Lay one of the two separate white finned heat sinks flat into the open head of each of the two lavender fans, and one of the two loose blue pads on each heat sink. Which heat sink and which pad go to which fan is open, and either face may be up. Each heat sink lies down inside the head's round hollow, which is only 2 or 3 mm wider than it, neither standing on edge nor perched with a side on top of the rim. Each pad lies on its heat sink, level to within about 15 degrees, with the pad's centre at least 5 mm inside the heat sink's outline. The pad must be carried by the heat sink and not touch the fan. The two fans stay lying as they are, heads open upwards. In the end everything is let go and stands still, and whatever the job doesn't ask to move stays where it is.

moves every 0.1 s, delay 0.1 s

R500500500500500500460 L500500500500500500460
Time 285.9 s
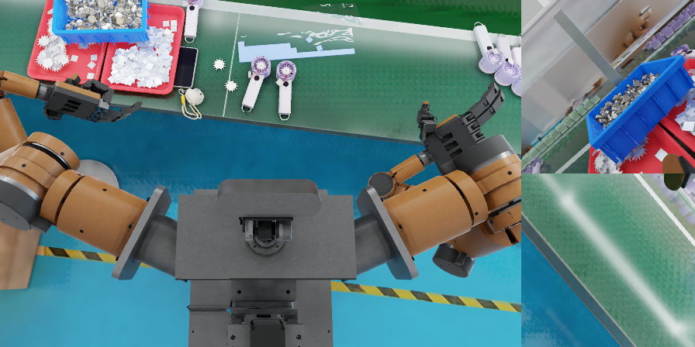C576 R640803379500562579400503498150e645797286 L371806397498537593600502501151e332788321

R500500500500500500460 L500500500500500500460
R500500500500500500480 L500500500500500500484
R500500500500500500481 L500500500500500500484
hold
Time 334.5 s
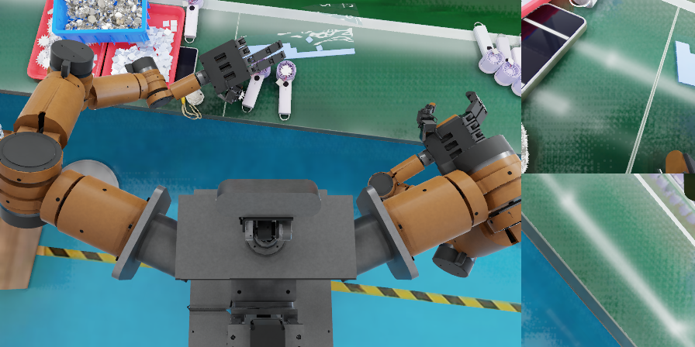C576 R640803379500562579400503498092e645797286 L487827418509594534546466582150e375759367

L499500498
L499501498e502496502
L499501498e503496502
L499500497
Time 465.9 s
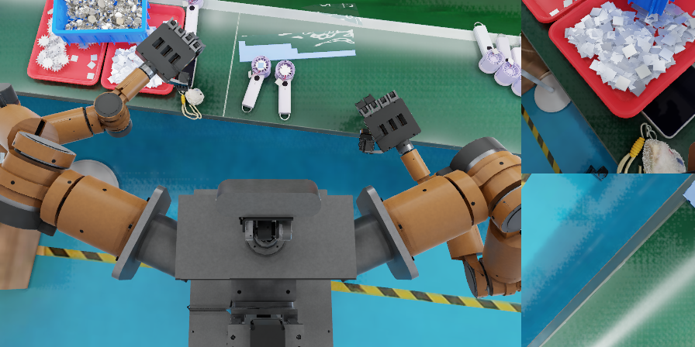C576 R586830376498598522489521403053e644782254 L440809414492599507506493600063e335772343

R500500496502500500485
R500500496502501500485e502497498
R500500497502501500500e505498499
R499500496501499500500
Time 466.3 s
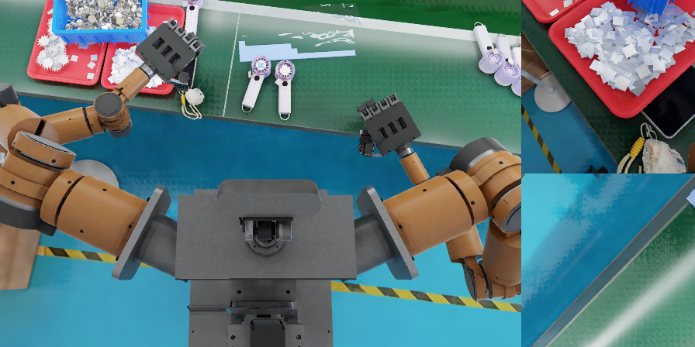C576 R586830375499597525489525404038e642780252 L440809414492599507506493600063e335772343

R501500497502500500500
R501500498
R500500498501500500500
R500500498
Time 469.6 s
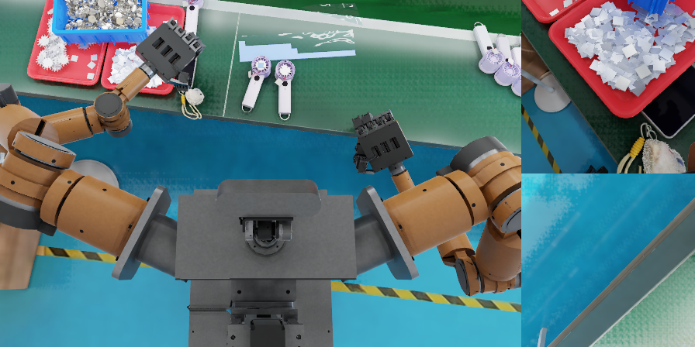C576 R585837372501589545489545411029e640784256 L440809414492599507506493600063e335772343

hold
R500500500495500500492
R500500500491500501492
R500499500495500501500
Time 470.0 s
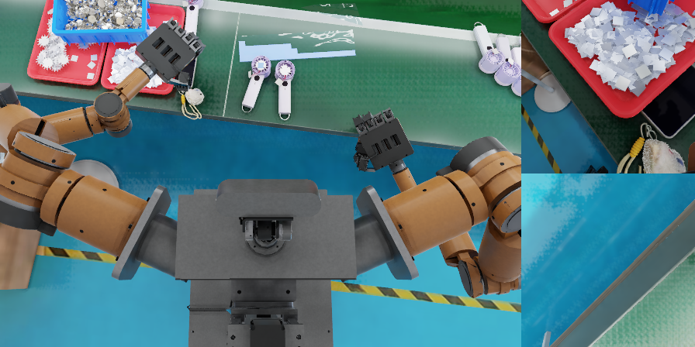C576 R585837372500592538489538408020e642783255 L440809414492599507506493600063e335772343

hold
R500500500493500501493
R500500500486500502493
R500498501485499501500
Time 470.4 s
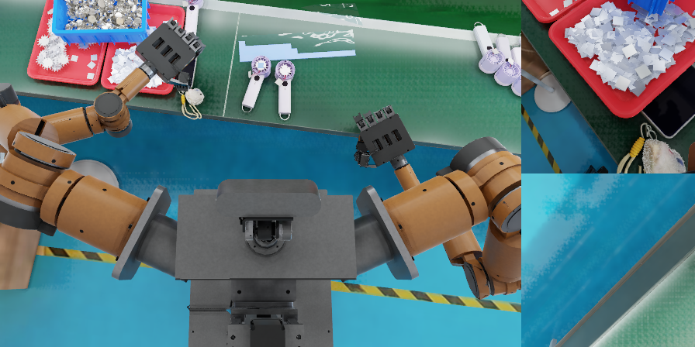C576 R585837372498596527488526404013e647782255 L440809414492599507506493600063e335772343

R500498501485499501500
R500498500493499501500
hold
R500500500500501500495
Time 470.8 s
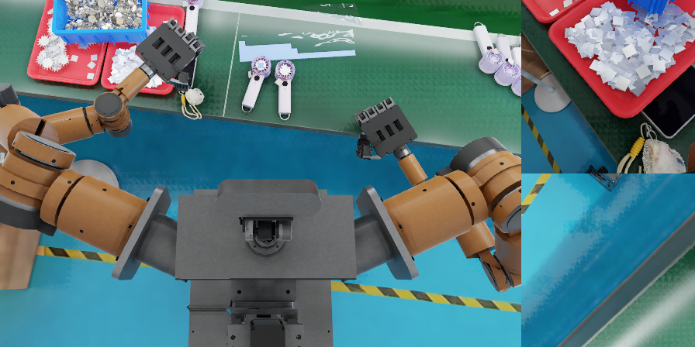C576 R585837372497599514489514402013e656781259 L440809414492599507506493600063e335772343

R500500500500501500495
Re503500502
Re504500502
hold
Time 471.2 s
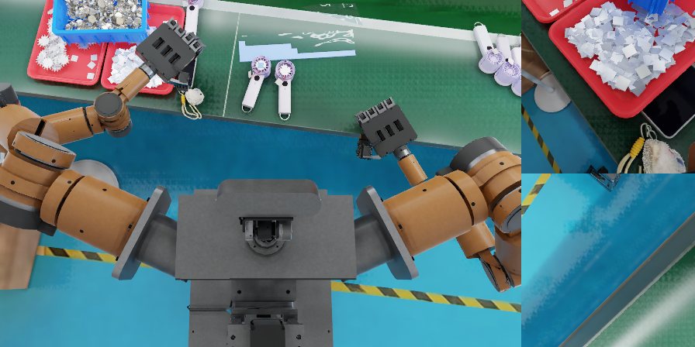C576 R585837372497599514488514402004e656781259 L440809414492599507506493600063e335772343

hold
hold
R500497501
R500494502
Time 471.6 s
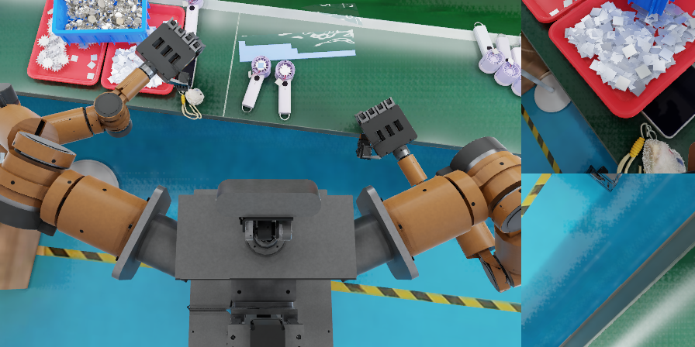C576 R585836372497599514488514402004e657781259 L440809414492599507506493600063e335772343

R500491504
R501488505
R501490504
R499490503
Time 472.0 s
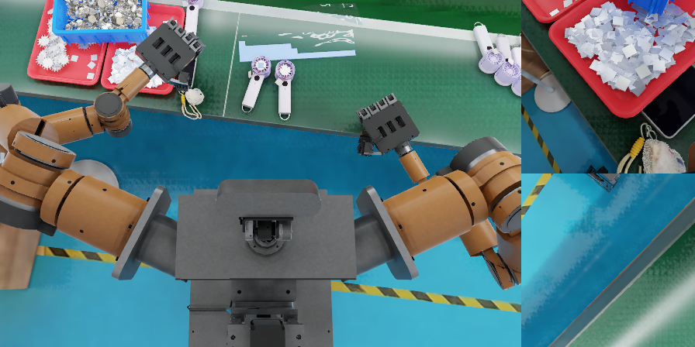C576 R585832374497599514488514402004e659781261 L440809414492599507506493600063e335772343

R497487503
R497487503
R498487503
R498487503
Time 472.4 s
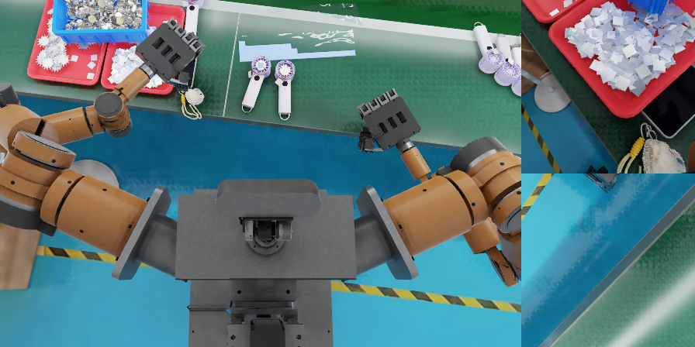C576 R584827375497599514488514402004e662781263 L440809414492599507506493600063e335772343

R498492502
R497491502
R496488502
R496488503
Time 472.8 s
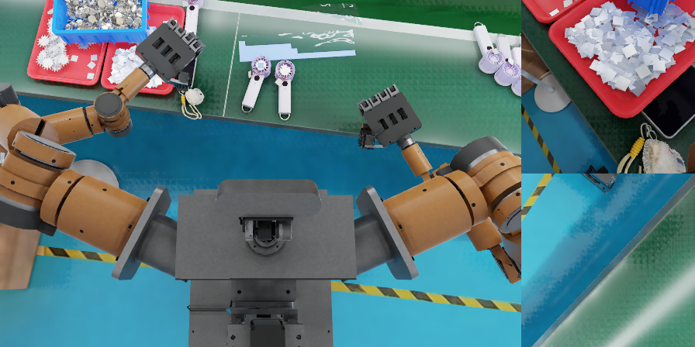C576 R583822376498599515488514402004e664781265 L440809414492599507506493600063e335772343

R496488503
R496487503
R496488502
R497492501
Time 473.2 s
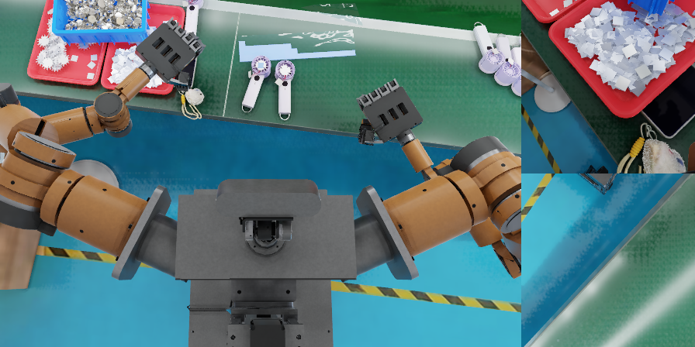C576 R582816378498599515488514402004e665782268 L440809414492599507506493600063e335772343

R498498500
hold
hold
hold
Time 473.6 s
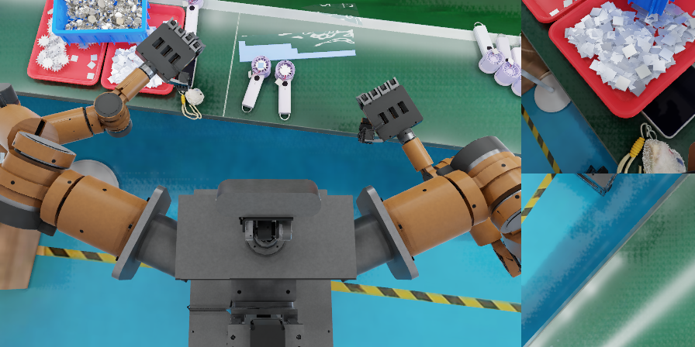C576 R582816378497599514488514402004e665784269 L440809414492599507506493600063e335772343

R498501502e500502504
R494504509e495509510
R487508518501500501500e488517517
R479510527502500502500e480523524
R470511533502500502500e473527531
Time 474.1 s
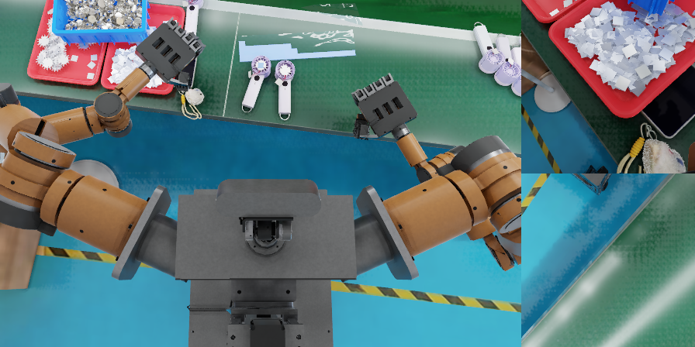C576 R576819386496599516488515402004e659790276 L440809414492599507506493600063e335772343

R462509537503499501500e467527537
R454505540503498502500e463525543
R447500541503497502500e460521547
R441495540504496500500e457516549
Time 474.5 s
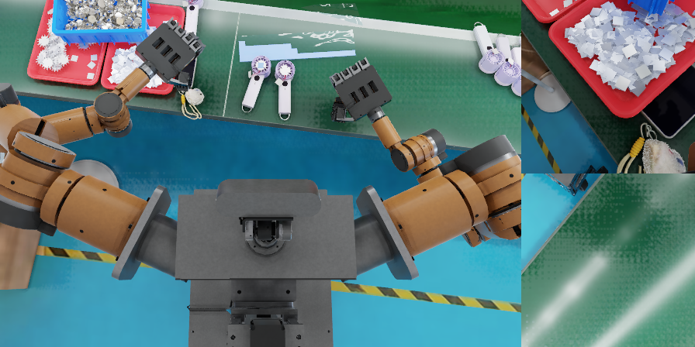C576 R560823400494598519490519402004e646799291 L440809414492599507506493600063e335772343

R439490538505496499500e457510549
R440484534505495499500e459503547
R443481529505495499500e463498545
R449480525506496499500e467495538
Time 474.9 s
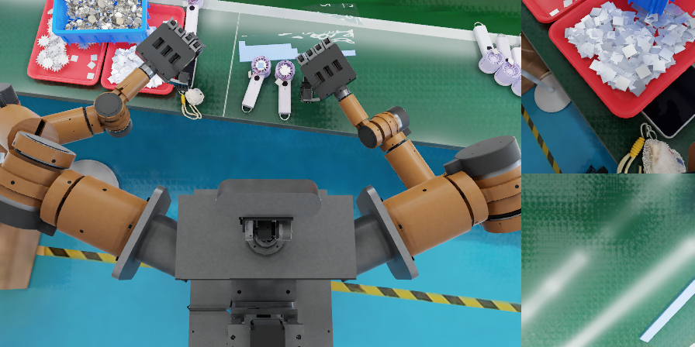C576 R531817417495596527497527404004e626802313 L440809414492599507506493600063e335772343

R457481519505496499500e473493531
R469484513503497498500e480493522
R483490508e489495512
R494497502e497498504
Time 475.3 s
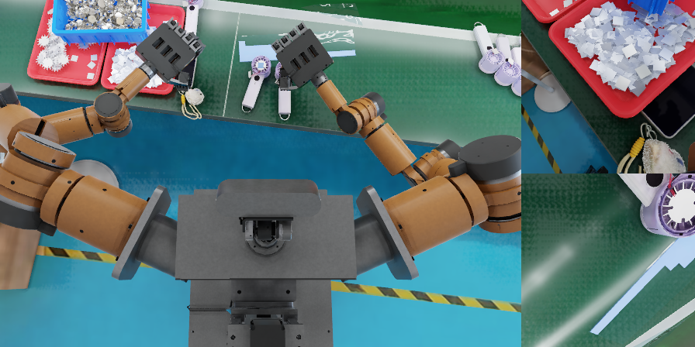C576 R518811423496595532502532405004e617800323 L440809414492599507506493600063e335772343

hold
hold
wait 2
R501510502e505500505
R504528504e511500509
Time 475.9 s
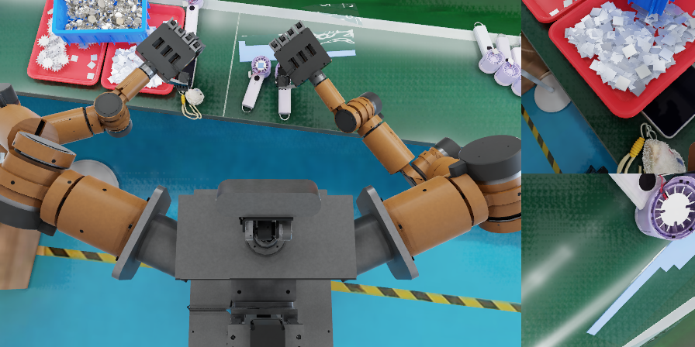C576 R517813424496595532502532405004e616800325 L440809414492599507506493600063e335772343

R505531504e510500507
R504515503e504500502
R501502501
hold
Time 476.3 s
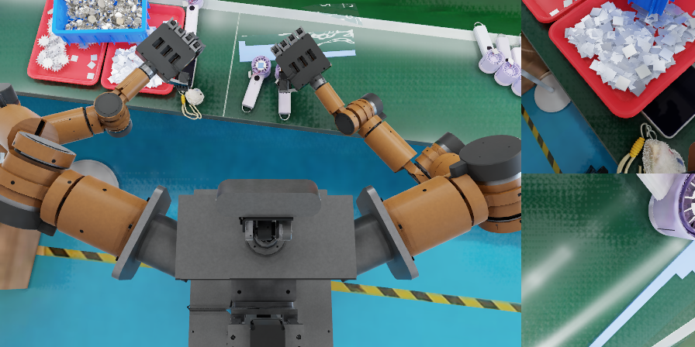C576 R518820425496595532502532405004e619800327 L440809414492599507506493600063e335772343

hold
hold
R500498500501499500511
R500497500501499500511
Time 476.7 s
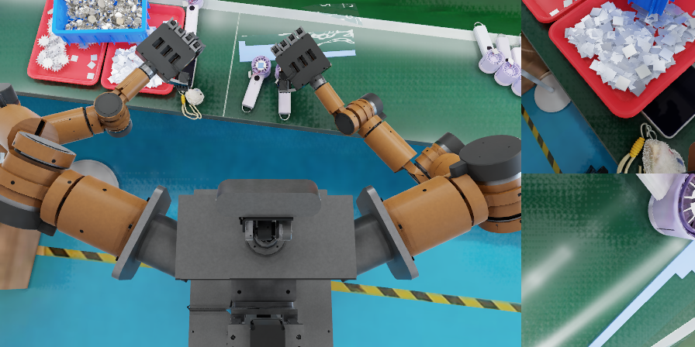C576 R518820425496595532502532405013e619800327 L440809414492599507506493600063e335772343

R500497498500500500512
R500497496500500500509
R500497495500500500512
R500495495500500500510
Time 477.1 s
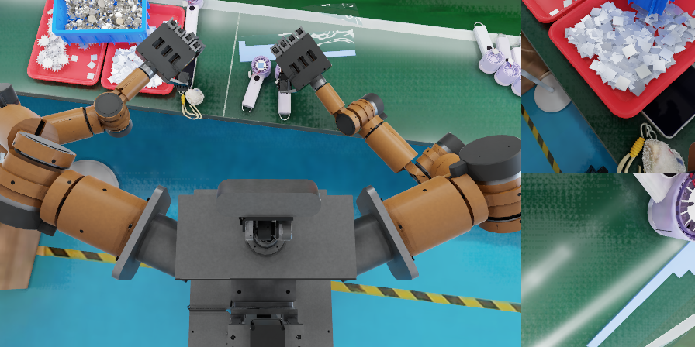C576 R518819423496594533503533406033e619800326 L440809414492599507506493600063e335772343

R500491497500500500514
R500487499500500500511
R500489500
R500490502500500500514
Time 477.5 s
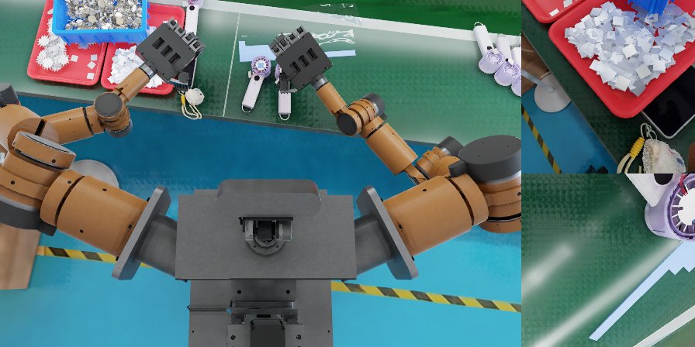C576 R518814422496594533503533406047e619800325 L440809414492599507506493600063e335772343

R500488504500500500515
R500487505
R500492502
R500498500
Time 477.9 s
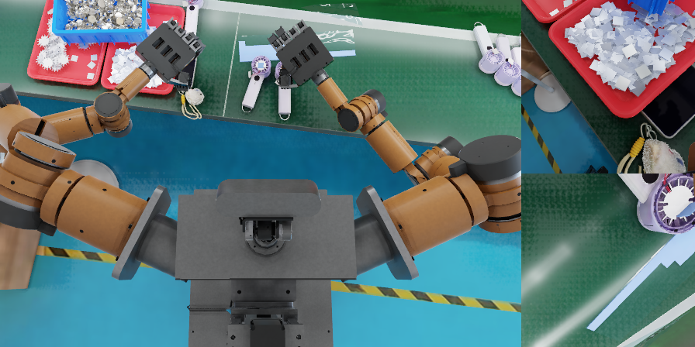C576 R518810424496594533503533406062e618800325 L440809414492599507506493600063e335772343

hold
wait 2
R501502506497500500500
R502503511494500500500
R503502513494501500500
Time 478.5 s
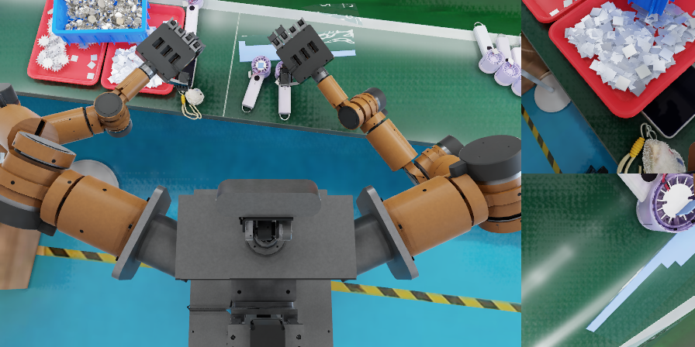C576 R519811426496596528503528404062e617799327 L440809414492599507506493600063e335772343

R503503512495501500500
R502504511495500501500
R502505512495500500500
R502506512495500499500
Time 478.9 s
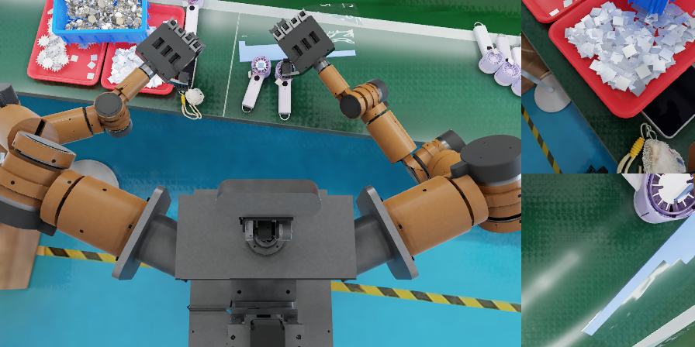C576 R520813431496598520502520402062e616798331 L440809414492599507506493600063e335772343

R501503507497500500500
R500504502
R499508500
R499507497
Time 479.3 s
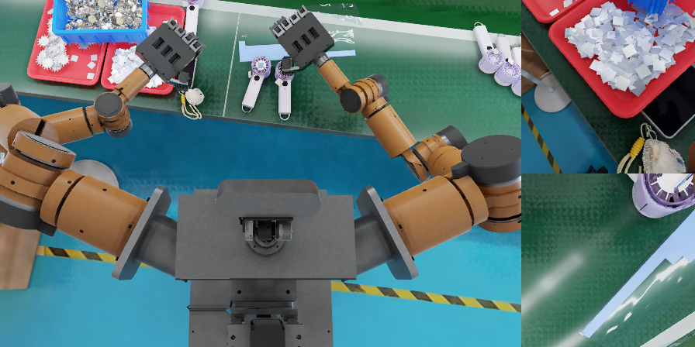C576 R520816433496598517502517402062e615797333 L440809414492599507506493600063e335772343

R500505494
R499503492
R499501491
R499499491
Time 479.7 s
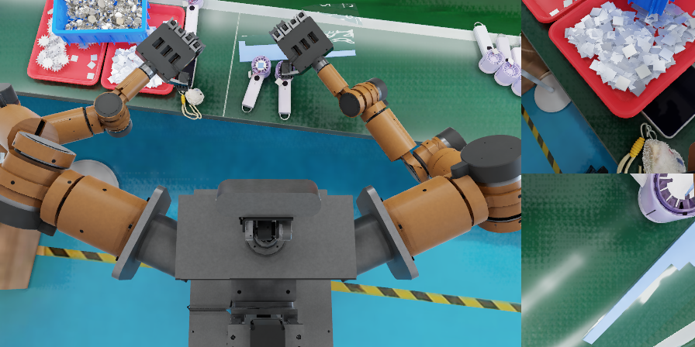C576 R519817430497598518502518402062e615798331 L440809414492599507506493600063e335772343

R499497492
R499493493501500501500
R499489493503500501500
R499491494
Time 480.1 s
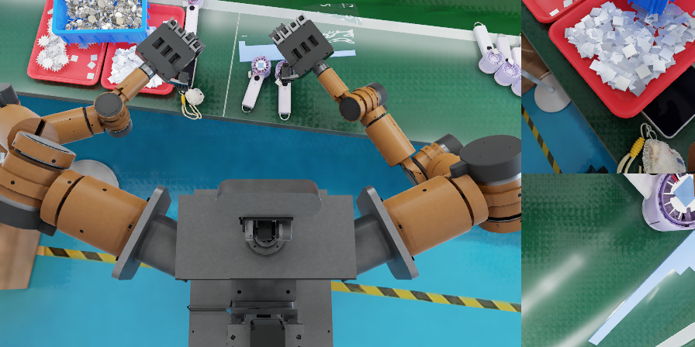C576 R519814427496598519502519402062e615799327 L440809414492599507506493600063e335772343

R499491495503500500500
R499488495504500500500
R499488494504500500500
R500492497
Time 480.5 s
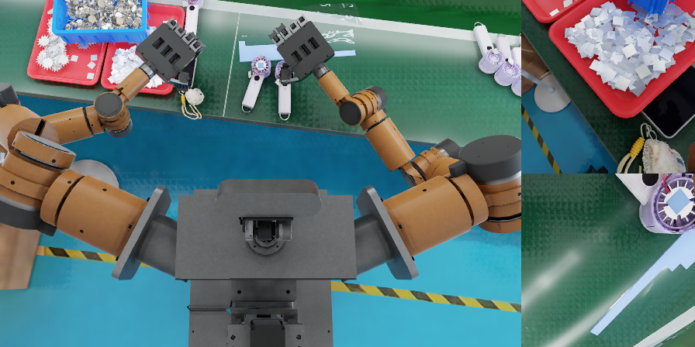C576 R519809424496597525502525403062e614800324 L440809414492599507506493600063e335772343

hold
hold
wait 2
R502499498499500500500e499500497
R510496494495501500500e496501489
